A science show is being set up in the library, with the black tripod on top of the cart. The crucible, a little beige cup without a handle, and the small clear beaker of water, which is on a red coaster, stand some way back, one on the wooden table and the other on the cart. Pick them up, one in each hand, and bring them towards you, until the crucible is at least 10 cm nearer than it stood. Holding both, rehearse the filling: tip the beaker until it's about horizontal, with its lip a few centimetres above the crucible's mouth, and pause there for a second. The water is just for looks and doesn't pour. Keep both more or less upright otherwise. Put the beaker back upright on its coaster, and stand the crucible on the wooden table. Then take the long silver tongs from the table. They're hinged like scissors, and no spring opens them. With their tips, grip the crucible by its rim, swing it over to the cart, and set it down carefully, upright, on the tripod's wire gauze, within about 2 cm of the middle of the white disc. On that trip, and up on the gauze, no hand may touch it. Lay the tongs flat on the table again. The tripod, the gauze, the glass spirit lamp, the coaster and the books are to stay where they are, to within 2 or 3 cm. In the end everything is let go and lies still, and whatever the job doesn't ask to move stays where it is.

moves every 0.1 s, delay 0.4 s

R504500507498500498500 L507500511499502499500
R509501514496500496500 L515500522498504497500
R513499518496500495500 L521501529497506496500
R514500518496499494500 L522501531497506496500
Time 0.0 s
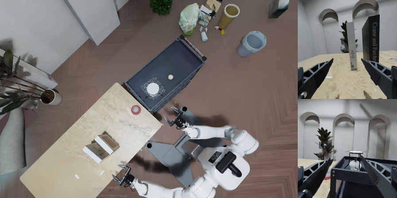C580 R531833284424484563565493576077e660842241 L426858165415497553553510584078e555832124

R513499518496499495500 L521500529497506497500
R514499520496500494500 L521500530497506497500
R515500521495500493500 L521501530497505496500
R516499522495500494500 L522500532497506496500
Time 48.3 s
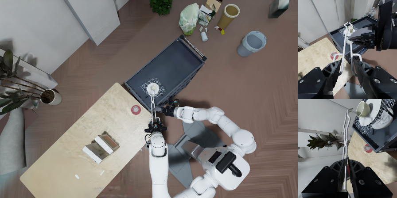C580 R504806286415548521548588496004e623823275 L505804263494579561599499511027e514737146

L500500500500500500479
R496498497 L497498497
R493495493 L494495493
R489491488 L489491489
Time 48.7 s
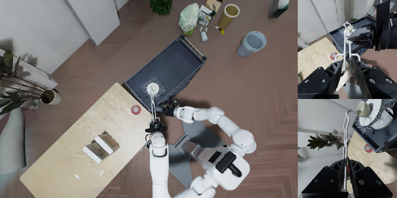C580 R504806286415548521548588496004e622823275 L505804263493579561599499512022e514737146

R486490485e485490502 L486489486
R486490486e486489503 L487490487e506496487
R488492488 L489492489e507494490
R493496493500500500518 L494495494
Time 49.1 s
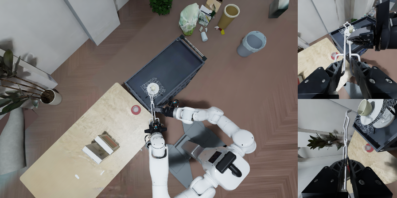C580 R502805284415548521548588496004e620822274 L503802261493579561599500511022e515737144

R498499497500500500518 L498499498
R500501499500500500513
hold
hold
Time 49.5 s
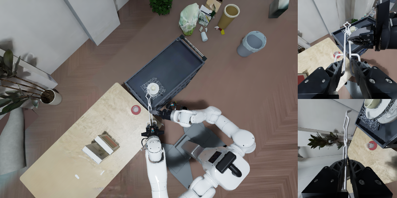C580 R498801279415548521548588496006e615818275 L499798256493579561599500511022e516736140

hold
hold
R511497500500500500509
R522491501500500500509
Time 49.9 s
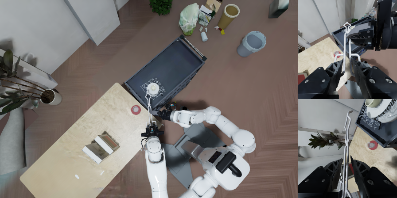C580 R497800279415547521548588496021e615818275 L499798256493579561599499512022e516736140

R527488503500500500513 L498504497501494501490
R527488503500500500509 L495508493502488501490
R525489502500500500512e519493516 L497513490501486501490e504497493
R523490502500500500508e519490518 L496515489501484501490e504495496
R520491503502500500509 L496519489501483501490
R517492502501500500506 L496522489501483501490
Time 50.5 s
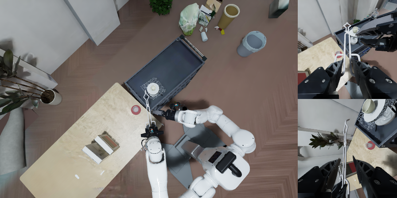C580 R505797279414548521548588496035e619818277 L497799255488578561598500518022e517736139

R515493502500501500507 L497526489501484501490
R513495502500501500505e515487515 L498530489500484501490
R511496501500500500506e517485517 L499534490500484501490
R511496504 L499537491500485501490
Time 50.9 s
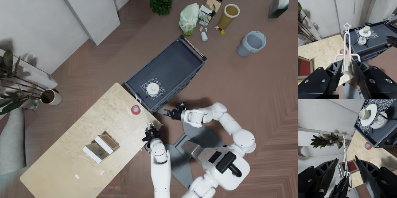C580 R514793279414547521548588496048e625816282 L494805251472576559590501543022e517736137

R506497501 L502527493499491500490
R505497501 L502527494499493500490
R505498501e511486512 L499531496500490501490
R506497501e513483514 L502537494499490501490
